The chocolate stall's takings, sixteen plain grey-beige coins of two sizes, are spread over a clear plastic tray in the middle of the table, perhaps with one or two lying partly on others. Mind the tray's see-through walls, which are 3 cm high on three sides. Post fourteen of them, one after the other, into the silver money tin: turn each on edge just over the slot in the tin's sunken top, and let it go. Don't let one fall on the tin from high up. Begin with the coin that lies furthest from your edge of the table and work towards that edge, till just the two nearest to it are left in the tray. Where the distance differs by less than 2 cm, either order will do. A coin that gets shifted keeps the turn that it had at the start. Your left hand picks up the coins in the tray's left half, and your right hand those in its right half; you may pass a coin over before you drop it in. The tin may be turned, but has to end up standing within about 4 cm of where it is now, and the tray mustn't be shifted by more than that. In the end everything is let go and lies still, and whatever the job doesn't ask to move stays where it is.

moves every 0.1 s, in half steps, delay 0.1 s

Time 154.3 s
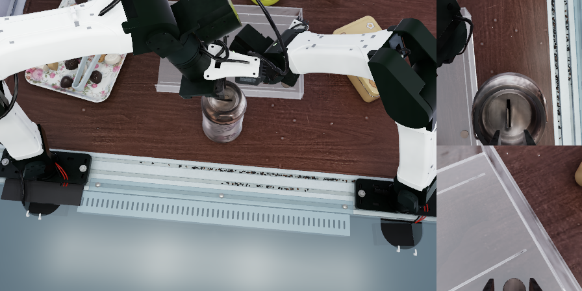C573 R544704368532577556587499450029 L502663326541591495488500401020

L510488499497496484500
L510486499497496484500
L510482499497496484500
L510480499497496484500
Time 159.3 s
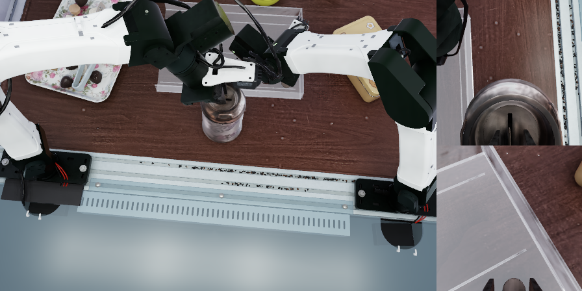C573 R544704368533577556587499450029 L503670327547588494490498401019

L500496502
L500496500
L500496500
L498496500
L498496500
L498496500
L500496500
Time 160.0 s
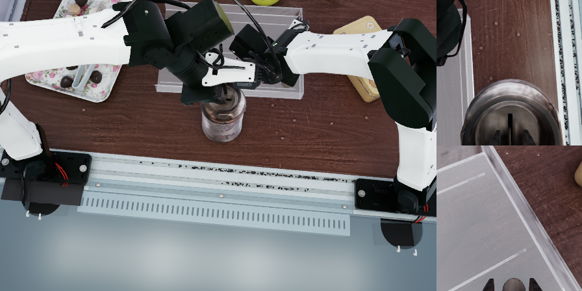C573 R544704368533577556587499450029 L503670327547588494490499401019

L500496500
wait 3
L500498500500498500495
L500498500500498500495
L500498500500498500492
L500498500500500500493
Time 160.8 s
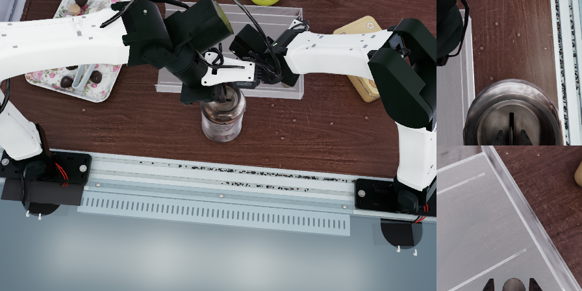C573 R544704368533577556587499450029 L503670327548588494490499401013

L500500500500500500494
L502500500500500500495
L502500500500500500495
hold
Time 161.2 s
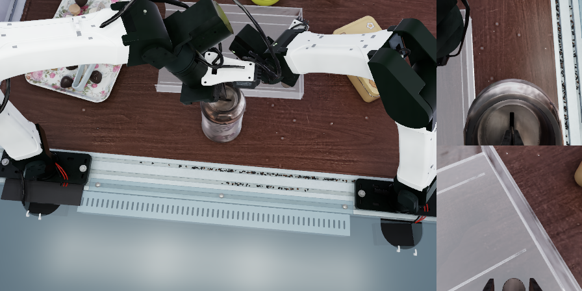C573 R544704368533577556587499450029 L503670327548588494490499401000

hold
hold
hold
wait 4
L500500500500500500516
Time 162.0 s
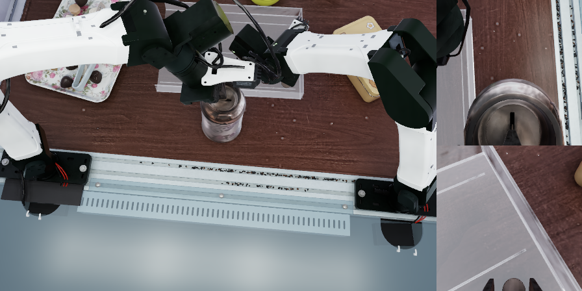C573 R544704368533577556587499450029 L503670327548588495490499401000

L500500500500500500516
L502500500500500500513
L500500500
hold
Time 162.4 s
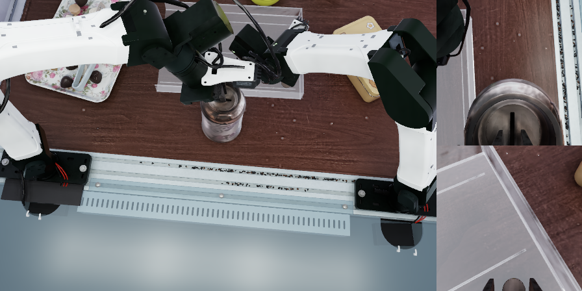C573 R544704368533577556587499450029 L503670327548588495490499401015

hold
hold
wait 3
R500502500502500500495 L500492498
R502504500500500500495 L500486500
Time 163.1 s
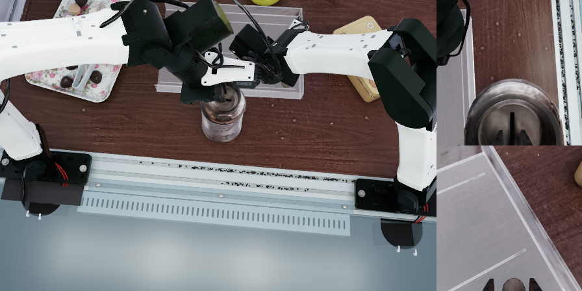C573 R544704368533577555587499450027 L503670327548588495490499401015

R502502500500500500492 L500472500
R502502502500500500492 L502460500
R500502500502500500492 L500452498
R500502500502500500492 L496452498
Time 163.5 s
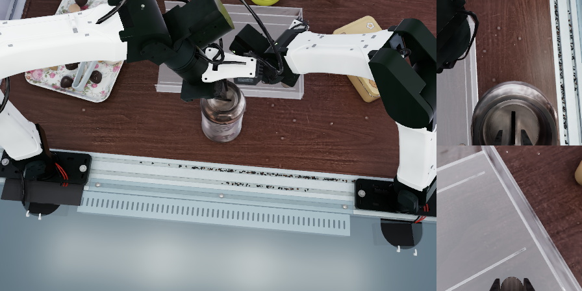C573 R544704367532577555587499450017 L504664327549587495490500401015

R500490502502500500493 L488460499
R502480502502500500495 L484468501496496504500
R502464502502500500495 L461470516496488504500
R498446504504500502506 L438464530498480500500
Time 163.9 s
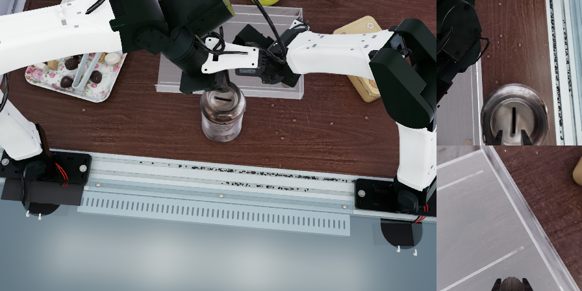C573 R545704366533578553587497451017 L504659328549587495490500400015

R493438511506502503500 L406458553499464494500
R484428520513502507500 L382458567501452490500
R473398529517496508500 L366482573499444490500
R461370534519490510500 L370500576499440490500
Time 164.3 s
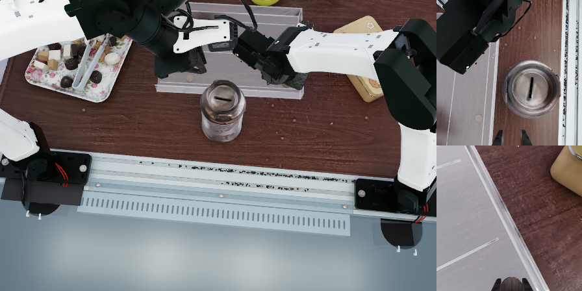C573 R548702362538580547586487451017 L488651337554584507510501401015

R450338529512466497500 L384520573499442490500
R441320517504444484500 L396524572499442490500
R436326504495418464500 L412526568501446488500
R437340492487402449500 L420526566503450488500
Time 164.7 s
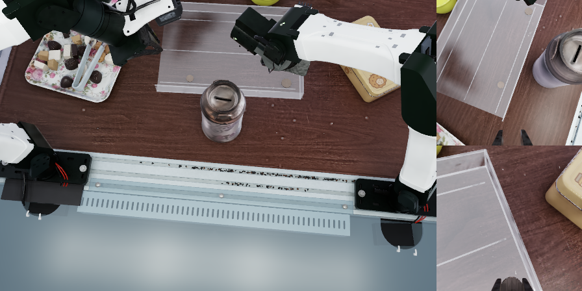C573 R543684362533580551593481469017 L468653347553582522539500408015

R445360487484392437500 L429528561505456489500
R449372487484388433500 L435528556505460491500
R449380487484386431500 L445526551505464491500
R447384489488386431500 L450528547503468494500
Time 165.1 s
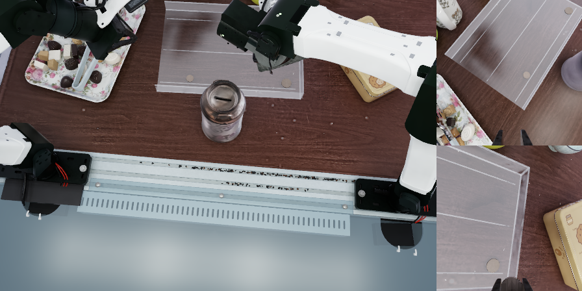C573 R537671356530580552584452524017 L456657355549580535558500418015

R445390489490386431500 L458526540503472494500
R445402489491386428500 L463526536502476496500
R445414489491386427500 L471522529502482496500
R443422489493386426500 L476520526502484498500
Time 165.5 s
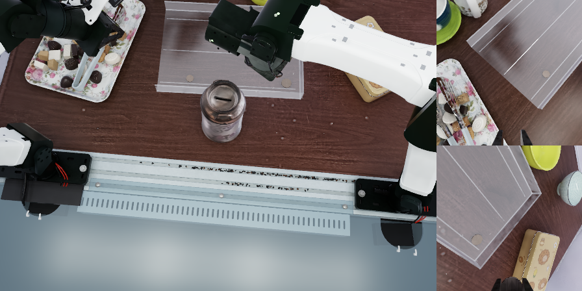C573 R531659351526579556539439568017 L450660359546579541567499426015

R441434489493388426500 L484516520502488498500
R439442488495390426500 L489514515502492498500
R437444488498394432500 L495510511502494498500
R437448488500398436500 L497510508
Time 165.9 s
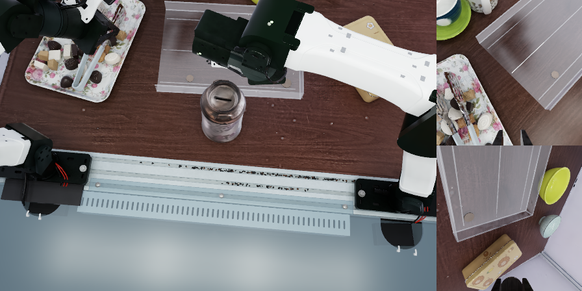C573 R525654345523578559476446581017 L448661361544579543570499429015

R439452488502406440500 L499508508
R437454488505410443500 L499510506
R437460488507416449500 L499510506
R436464486508420451500 L498508504
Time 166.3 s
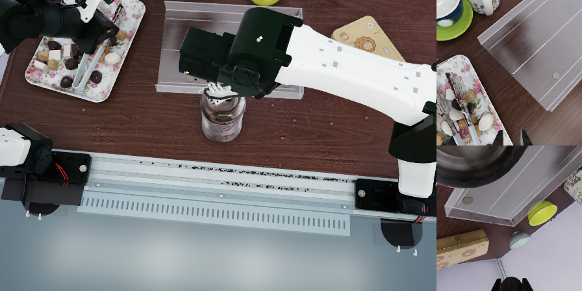C573 R519651340519576562430467563017 L448662361545578543570499429015

R438468486508426457500 L498504504
R434470484511430463500 L498500504
R434480480511438471500
R432486476514444477500
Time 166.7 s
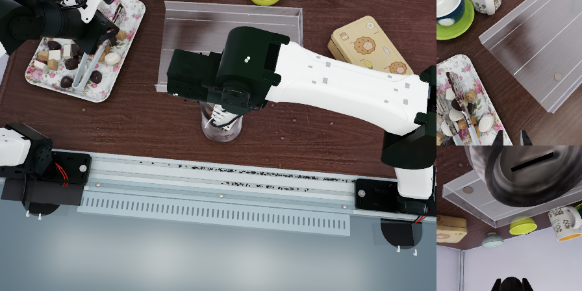C573 R513651334516575564407490535017 L447662362545578544571499430015

R432496476515458491500
R434506478516468501500
R440512485517480508500
R449516493517486512500
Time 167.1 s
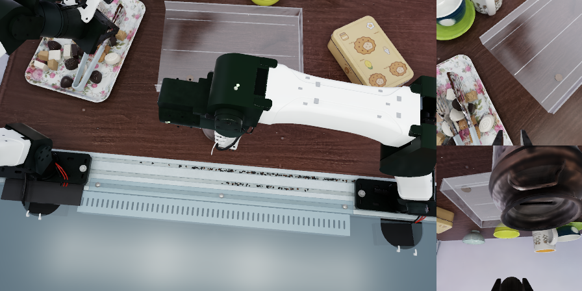C573 R509655327512575565402501518017 L447662362544578545571499430015

R452504500518490516500
R456498506516494519500
R459488510516494523500
R461490512516496523500
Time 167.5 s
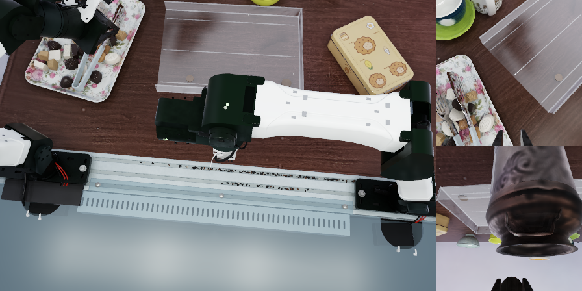C573 R507660326511575565401502515017 L447662362544578545571499430015

R465492511516496521500
R463482511516496523500
R463478511516496525500
R463478511516496525500
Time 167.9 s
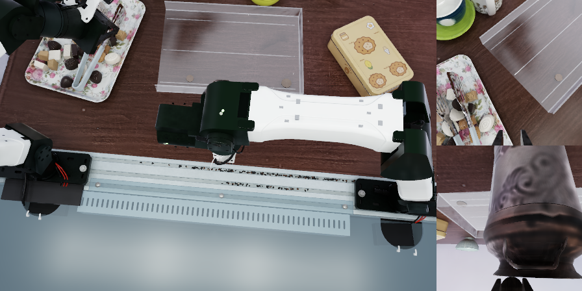C573 R507665326512575565401504514017 L447662362544578545571499430015

R465478511516498525500
R465482511514498523500
R465486511514498521500
R467488509512498521500
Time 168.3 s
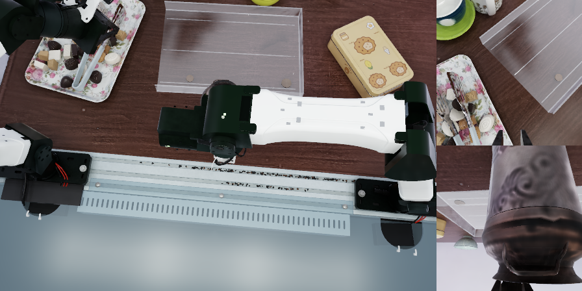C573 R507665326511573568401503513017 L447662362544578545571499430015

R465488509510498521500
R465488509508500521500
R465488509508500519500
R465488509508500519500
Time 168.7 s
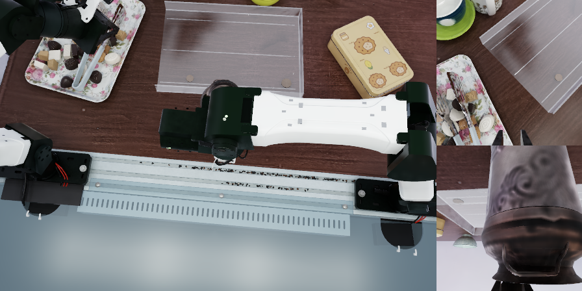C573 R507665326510572568401502513017 L447662362544578545571499430015

R465488509508500519500
R469488509508500519500
R474488506507500515500
R482490506505500510500
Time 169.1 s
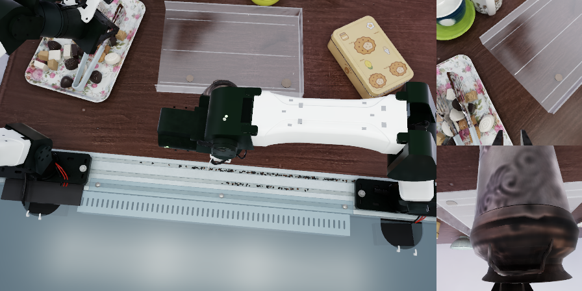C573 R504665326506572569401496513017 L447662362544578545571499430015

R490490505505500506500
R496490504
R498490504
R500492502
